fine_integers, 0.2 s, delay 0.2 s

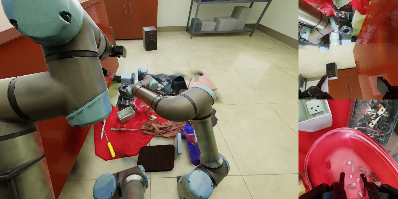R 663 55 90, -1 6 -100, 98 20 0, 30. L 348 152 689, 82 11 -56, -3 99 15, 88. Camera -80 -2 889, 68 0 -73, -2 -100 -2
66293,5529,8993,-19525,-24039,-583,3032,34790,15194,68871,470,21691,1818,8759

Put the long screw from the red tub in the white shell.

67430,5021,3352,-20164,-24072,35,2993,34806,15203,68850,461,21689,1817,8760
